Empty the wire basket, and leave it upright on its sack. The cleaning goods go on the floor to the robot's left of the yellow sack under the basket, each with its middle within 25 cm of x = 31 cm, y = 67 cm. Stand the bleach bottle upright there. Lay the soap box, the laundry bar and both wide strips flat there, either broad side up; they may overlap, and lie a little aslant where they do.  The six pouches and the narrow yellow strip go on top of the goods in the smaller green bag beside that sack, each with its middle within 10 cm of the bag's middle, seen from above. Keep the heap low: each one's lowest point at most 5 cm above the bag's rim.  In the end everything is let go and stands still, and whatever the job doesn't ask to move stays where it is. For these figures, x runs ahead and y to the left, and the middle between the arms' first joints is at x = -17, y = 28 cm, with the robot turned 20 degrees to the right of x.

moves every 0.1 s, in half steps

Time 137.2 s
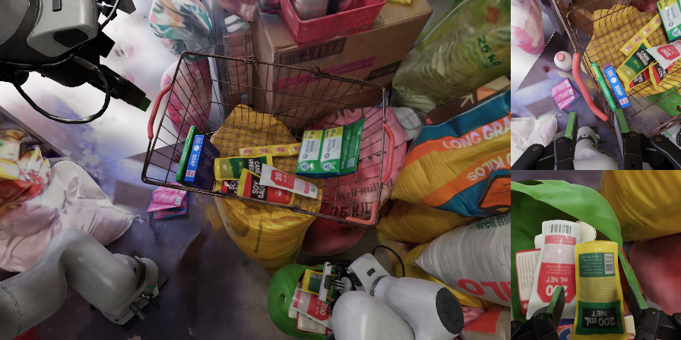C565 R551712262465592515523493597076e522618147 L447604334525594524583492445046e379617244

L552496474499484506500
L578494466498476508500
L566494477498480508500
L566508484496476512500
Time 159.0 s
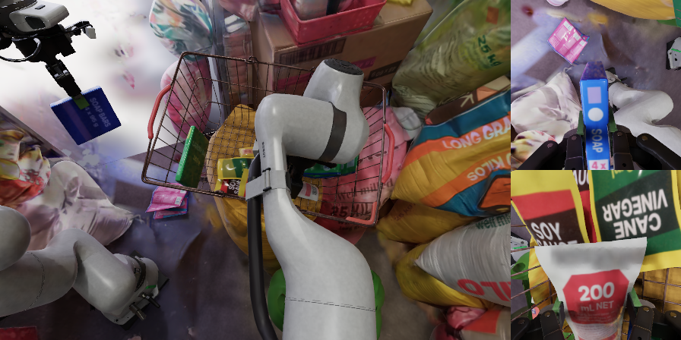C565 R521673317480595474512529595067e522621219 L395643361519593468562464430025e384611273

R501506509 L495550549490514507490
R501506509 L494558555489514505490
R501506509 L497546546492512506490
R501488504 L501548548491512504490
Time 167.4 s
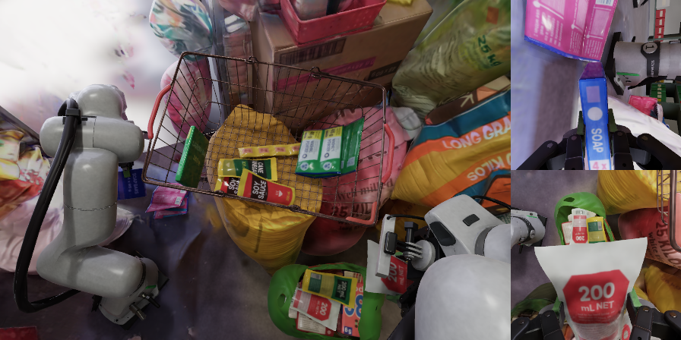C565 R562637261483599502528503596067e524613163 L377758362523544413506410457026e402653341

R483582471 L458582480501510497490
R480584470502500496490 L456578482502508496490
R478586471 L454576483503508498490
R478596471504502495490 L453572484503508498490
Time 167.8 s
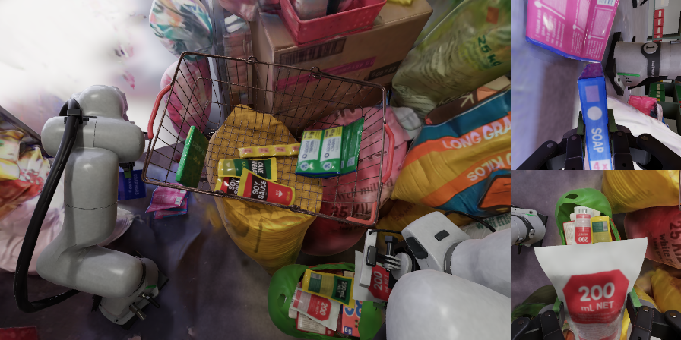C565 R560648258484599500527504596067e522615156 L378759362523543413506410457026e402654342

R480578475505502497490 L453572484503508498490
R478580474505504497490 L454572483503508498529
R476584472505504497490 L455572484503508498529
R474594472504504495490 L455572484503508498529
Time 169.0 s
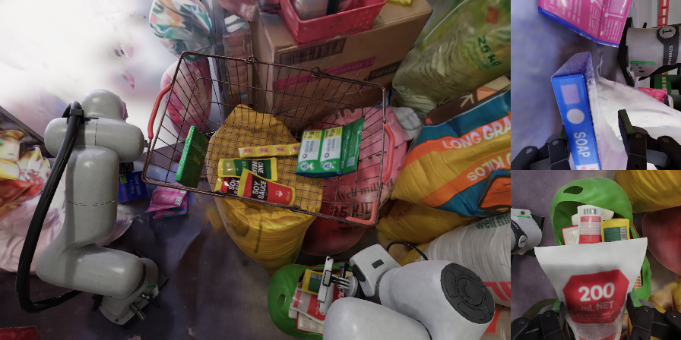C565 R553682252486599498529506596067e517621143 L371768360520544412502410456055e400658344

R479570480505504494490 L503490501
R478574479507502495490 L501506504511498505500
R478578479507502495490 L498516511520498508500
R478588479507504495490 L497524517528498510500
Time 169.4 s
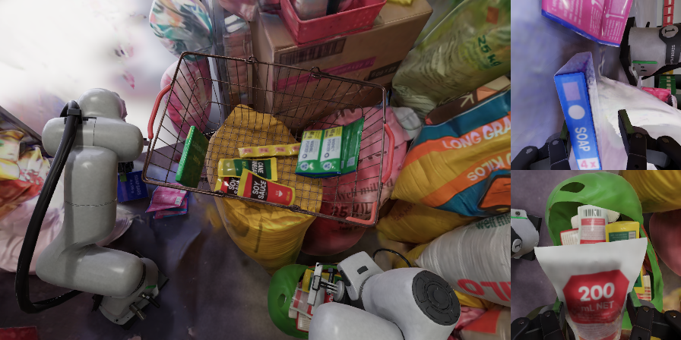C565 R550694250487599497529507595067e516622140 L371768362519548414502413452055e400656343

R482570481507504495490 L500520510526498509500
R484574480507504495490 L500516510528496510500
R488576482507502495490 L500518514533494509500
R488580482507502495490 L500520517536494510500
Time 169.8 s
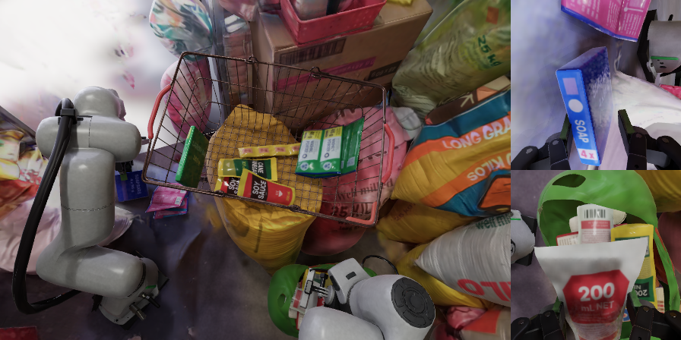C565 R549705248488599497530507595067e515623139 L370771365516560421504420440055e401650340

R492582484505502497490 L500516524542492512500
R497578485505502497490 L500512532549492512500
R500560490505502497490 L503480532540490509500
R504546492506502498490 L506448530529490504500
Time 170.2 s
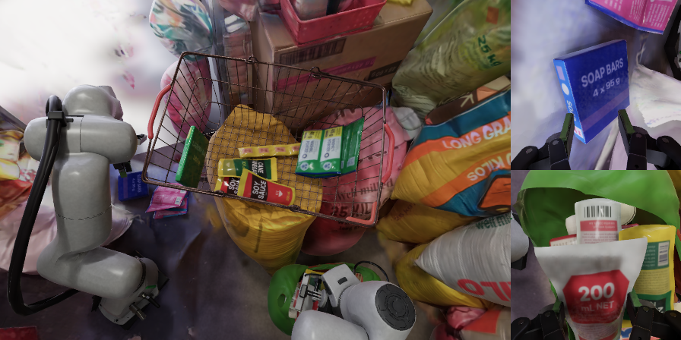C565 R549716247489599497530506595067e515623139 L368770371512574434507433426055e402642334

R504534495 L506428530518488502500
R503522498 L506420523514490503500
R502514499 L507416507508490504500
R502508499 L510412493503492505500
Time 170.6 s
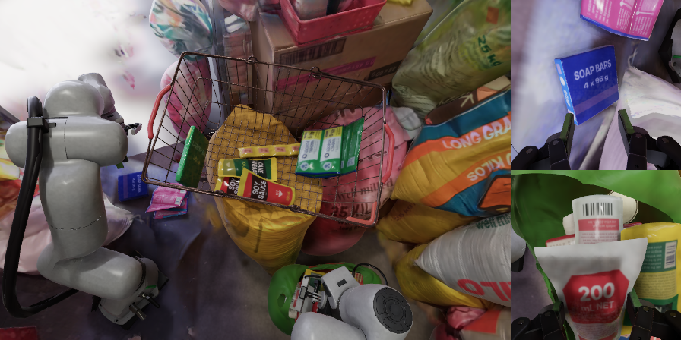C565 R549719247489599498531505595067e515623139 L369757375514578440509438422055e401634328

R502506499 L509434489502494506500
R502506499504500499514 L516434484503494505500
R499506498503500501514 L523432480503492505500
R498504497503500501514 L528424476503492505500
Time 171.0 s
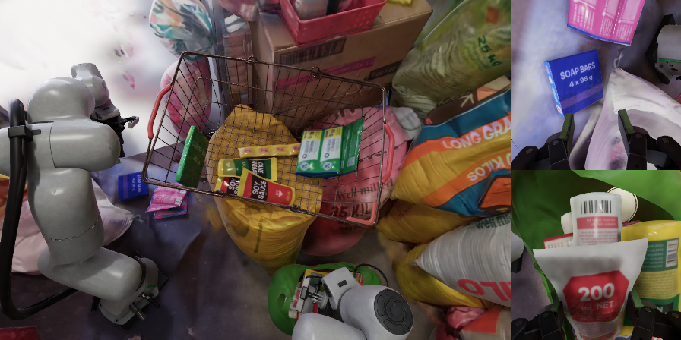C565 R550720247489599499531505595075e515623139 L371745374514579441510439421055e400628321

R496500498502498499511 L524438479503492505500
R496500498 L527434479505490507486
R493500497 L531432479505490507486
R493500497 L536426475505490507487
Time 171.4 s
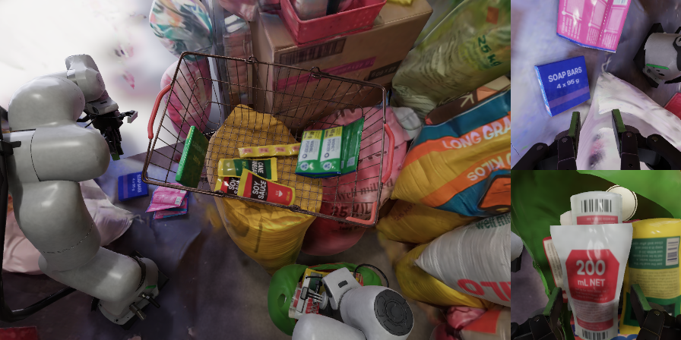C565 R550720247490599499531504595081e515623138 L375734372514580442513440421041e399622312

R493500497 L531440479505490507500
R494500499 L533438477506490505500
R496500501 L533436477506490505500
L537428477506488505500
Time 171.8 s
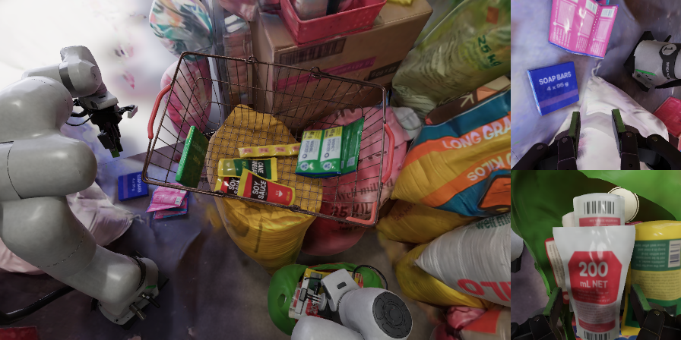C565 R549720246490599500531504595081e515624137 L380723369514582444516442420041e397617303

L531442481506490505500
L533438480506490505500
Re510500500 L536436478507490507500
Re510500500 L540428477507488507500
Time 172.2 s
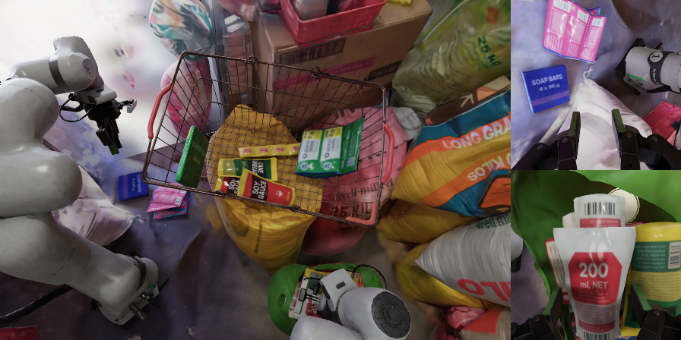C565 R549720246490599499530504595081e515624137 L384712367514583446520444419041e395614294

L535442481506490505500
L535438481508490504500
L535434481509490506500
L540426480509488506500
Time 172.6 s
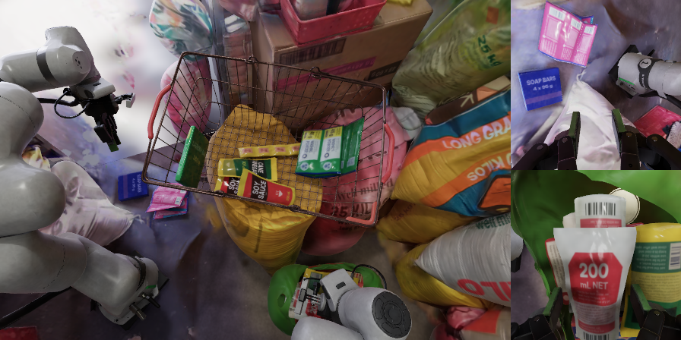C565 R549720246490599499530504595081e516624137 L388702364515585449524447419041e392612286

L535440484509490506500
R501484502 L535436484509490506500
R501470502 L534432482509488506500
R503456501 L538424481510488508500
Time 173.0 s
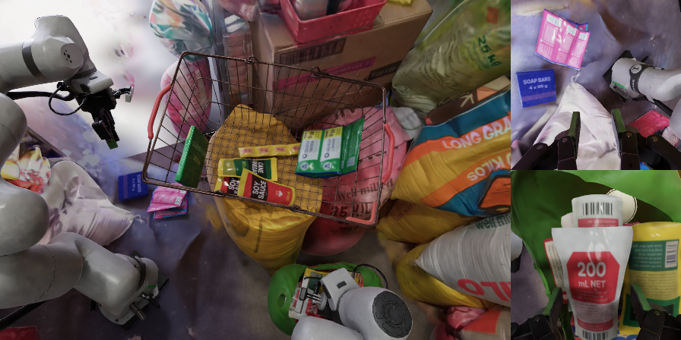C565 R549719247490599500530503595081e516624137 L393691361515587453528450418041e388611277

R501458497 L533438487507490507500
R499454496 L531430489510490508500
R498454494 L529426490510488508500
R498450494 L532414490511486509500
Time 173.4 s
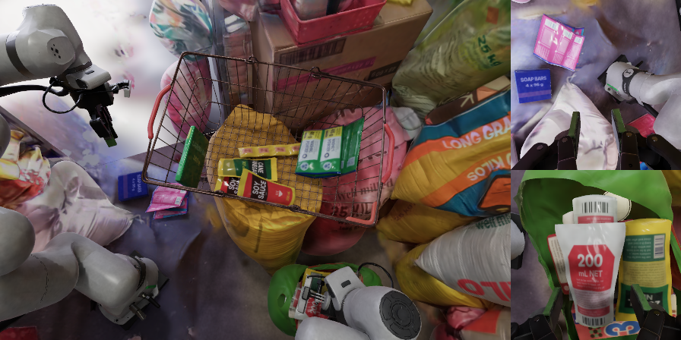C565 R550713247490599500531503595081e516625136 L397681357515589457533454417041e385611270

R497458495 L527428494510488508500
R495470493 L527424494510488508500
R494482495 L529422493510488508500
R491490494 L530418491511488509500
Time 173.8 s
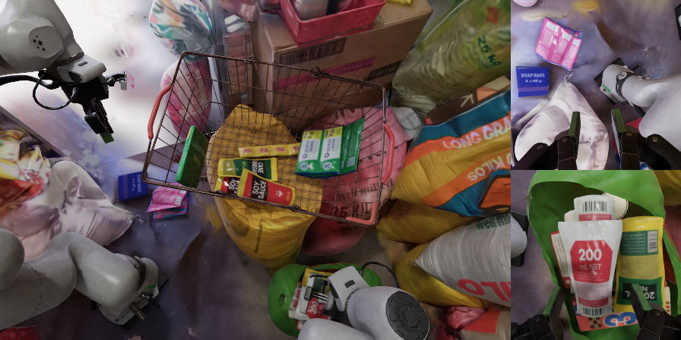C565 R551709247490600501531502595081e516625135 L400670354514591461538459417041e384612264

R491492494 L528430495510490508500
R491492494 L527436496512490507500
R492492496 L523444499509490506500
R493492497 L522450500508490504500
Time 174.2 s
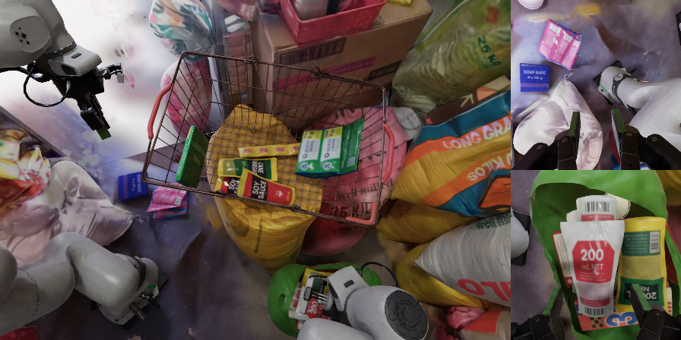C565 R550709247490600500530503595081e516625135 L402660352513593466542464417041e382612260

R494494499 L521456503506492505500
R496496501 L519462504505492504500
L519470506505494504500
L517474508505494504500
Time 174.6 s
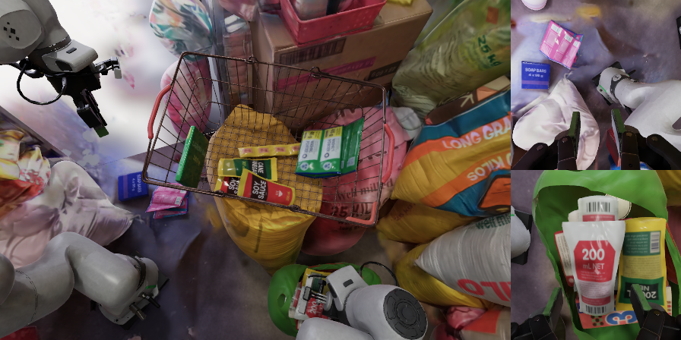C565 R550708246491600499530504595081e516625135 L403655350513594469545466417041e382612258

L517476508505494504500
L517476508504494502500
L517476508504494502500
L517480508502496503500
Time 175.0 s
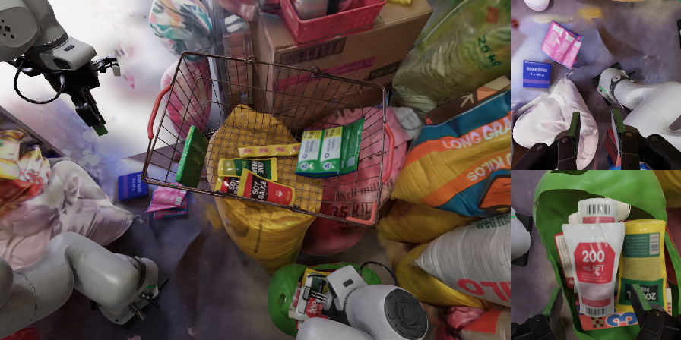C565 R550708247490599499531504595081e516625135 L404653350513595470546468417041e382613257

L516484509
L514488510
L513492513
L513494513
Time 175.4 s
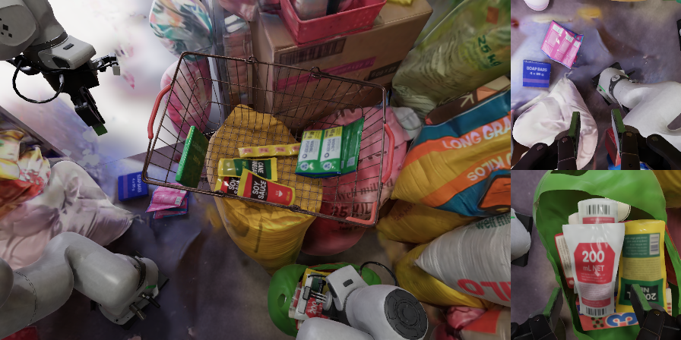C565 R550708247490599499531504595081e516625135 L404652349512595471546468417041e382613257

L513494513
L512496511
L508498512
L505500511
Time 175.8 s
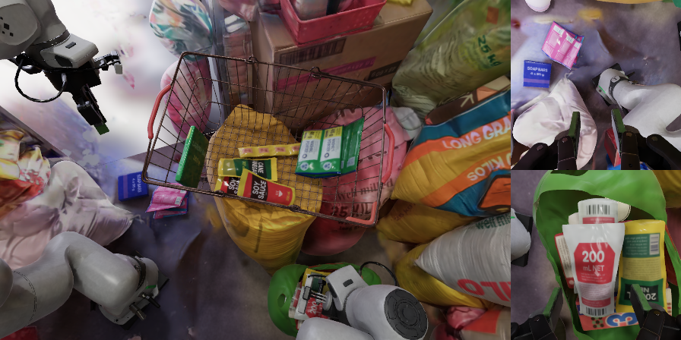C565 R550708247490599499531504595081e516625135 L406651350512595471547469418041e382613258

L502502511
L501502512
L501502509
L501502509
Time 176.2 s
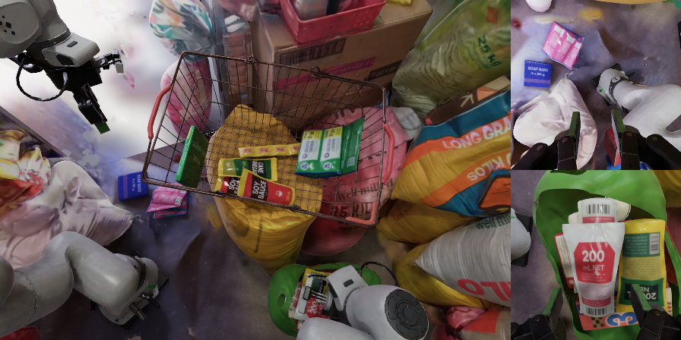C565 R550708247490599499531504595081e515625135 L406651350512595471548469418041e382612258

L499502506
hold
hold
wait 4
L514458485508492502500
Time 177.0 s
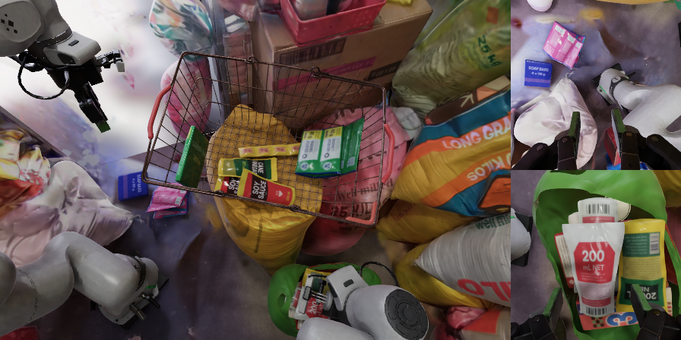C565 R550708246490599499531504595081e515625135 L406651351511595471548469418041e383612259

L530414473515486504500
L550376456521480510500
L565356439523478513500
L578356430523478513500
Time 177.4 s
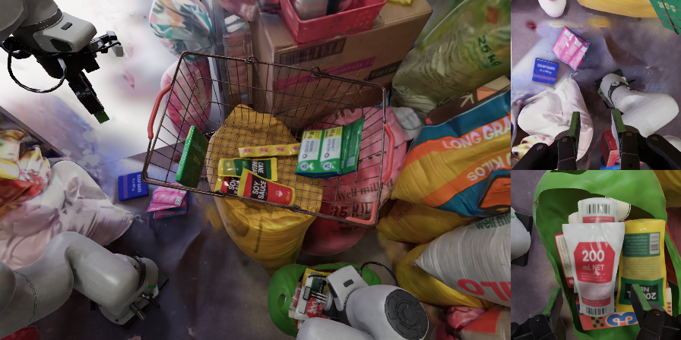C565 R550708246490599499531504595081e515625135 L413635348509598482557480420041e384612257

L584366431525476515500
L596384435525476515500
L605398438523474516500
L599422447520476515500
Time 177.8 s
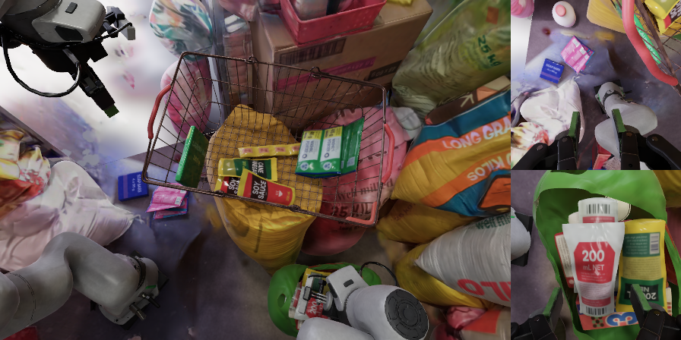C565 R550708246490599499530504595081e515625135 L428617339504600497567495426041e387612255

L591442455516478516500
L580454468513480515500
L558470482509484513500
L560478486509482513500
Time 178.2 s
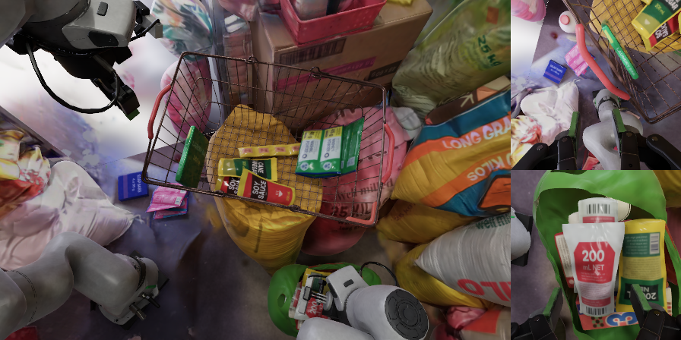C565 R550708246490599499530504595081e515625135 L441610334499600506573505432041e391612255

L566482484509480513500
L578482476512478514500
L563484479509482513500
L565494478512478514500
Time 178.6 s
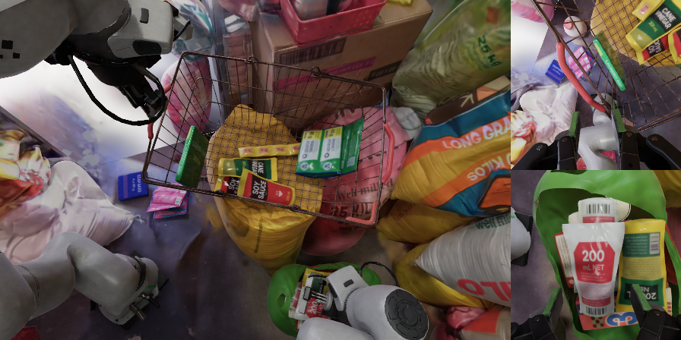C565 R550708246490599499530504595081e515625135 L452608331494599512579512439041e395611257

L566506479515472514500
L569512480515470514500
L565534482518466516500
L559552487522460514500
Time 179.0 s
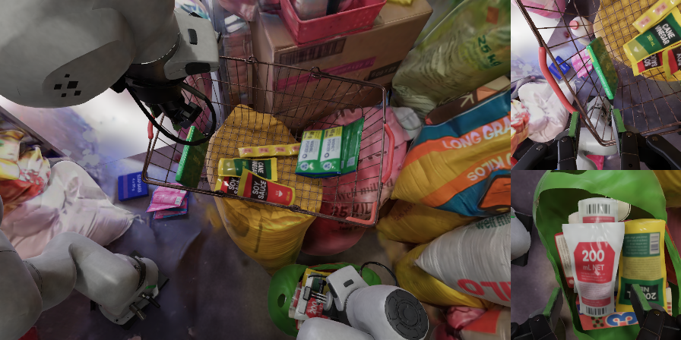C565 R550708246490599499530504595081e515625135 L462611327485597518586522453041e399611259

L538546496518470512500
L519566499518470509500
L502580503518468509500
L495586503520468508500
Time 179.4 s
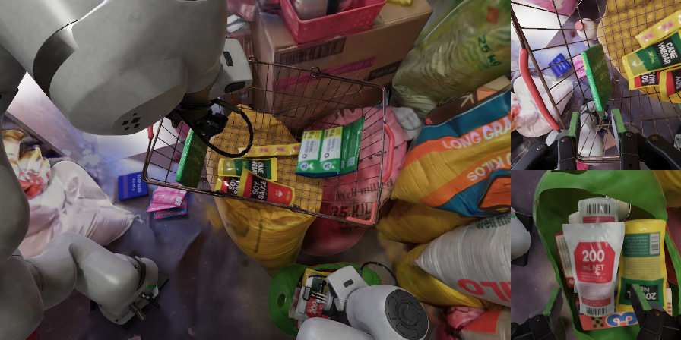C565 R550708246490599499530504595081e515625135 L468619328479595521591527468041e400611257

L481598501520470511500
L472600498520474511500
L464596498518476509500
L464584498517480508500
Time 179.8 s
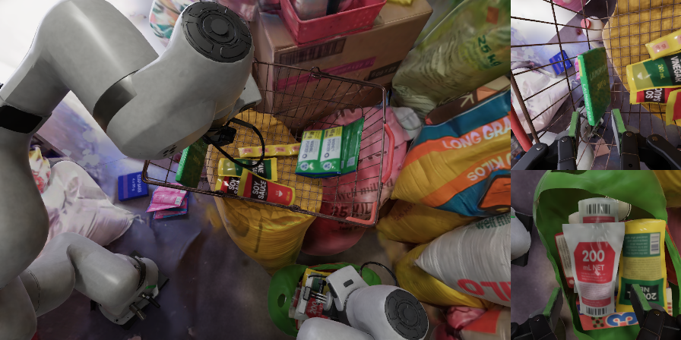C565 R550708246490599499530504595081e515625135 L469632329473594523593531480041e398612253

L463572499516486506500
L466558499513490505500
L468548500512494504500
L470540499509494503500
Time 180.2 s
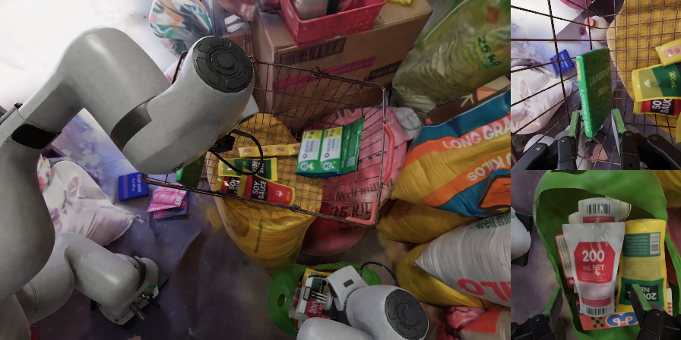C565 R550708246490599499530504595081e515625135 L467639330471592525593533485041e396613249

L474534498508496502500
L474530498508496502500
L477530499508496502500
L476528497508496502500
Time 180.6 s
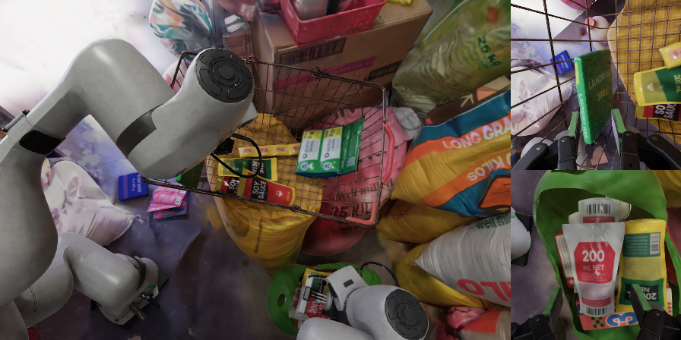C565 R550708246490599499530504595081e515625135 L466643331470592525593534485041e395614247

L476528497507496500500
L476520497507496500500
L478516496507496500500
L479510495507496500500
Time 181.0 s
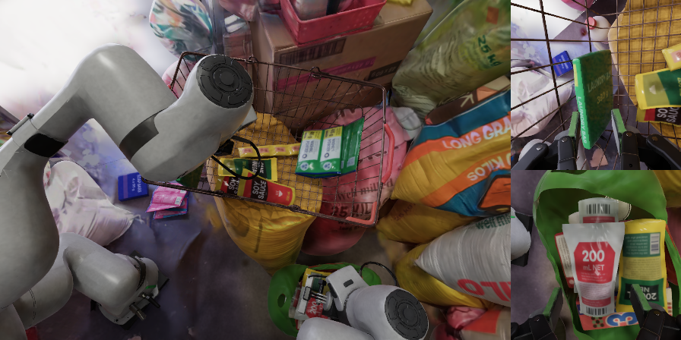C565 R550708246490599499530504595081e515625135 L466645331470592525593534486041e395614246

L479508495507496500500
L479508495506496501500
L479508495506496501500
L481508494
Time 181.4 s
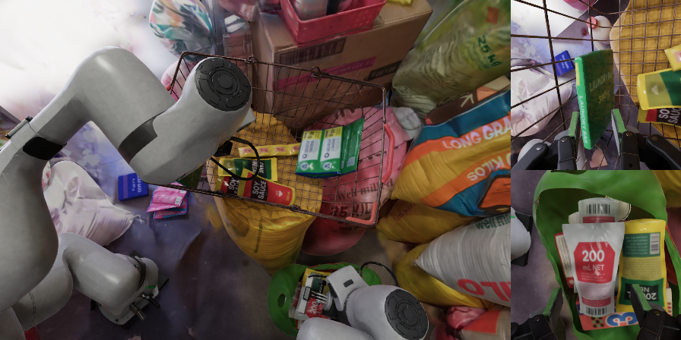C565 R550708246490599499530504595081e515625135 L465645331470592526593534487041e394614245

L485506496
L492502498
hold
hold
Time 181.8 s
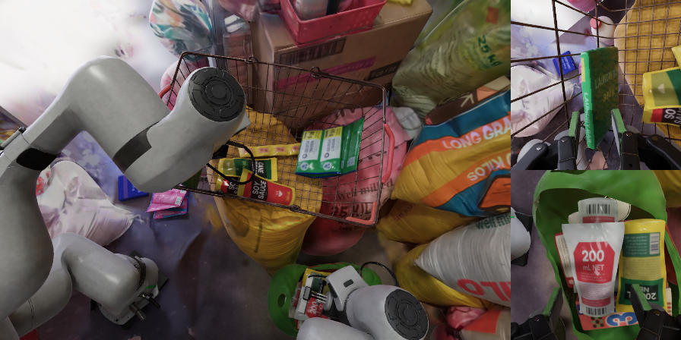C565 R550708247490599499530504595081e515625135 L463646330469591528593535489041e393615242

L503500505
L505500504
L504500502
L504500502
L504500502
L504500502
L504500502
L504500502
L510512508
L516524516501498502500
L513528515
L510530510
